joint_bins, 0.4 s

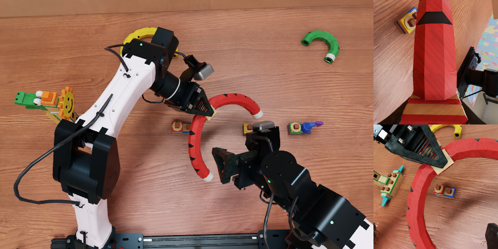R joints 45 41 39 -31 7 35, 203 -73 234, 68 50 -54, 30 -86 -42, 91. L joints -22 117 99 -72 52 12, 314 -20 184, -29 -73 -62, -43 -47 77, 31. Camera 19 24 908, 34 1 -94, -2 -100 -1

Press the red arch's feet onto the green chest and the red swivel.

146 167 114 178 149 117 255 134 125 140 104 112 163 0
